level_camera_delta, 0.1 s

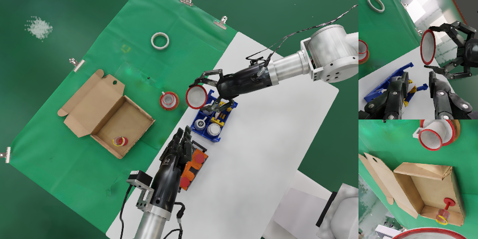R 59 604 169, -83 53 -15, 43 45 -79, 85. L 17 578 48, 30 43 85, 69 -71 12, 28. Camera 886, 0 99 15, 100 0 0

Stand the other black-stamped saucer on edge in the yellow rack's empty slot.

R496499479502495503486 L500500500500500500498
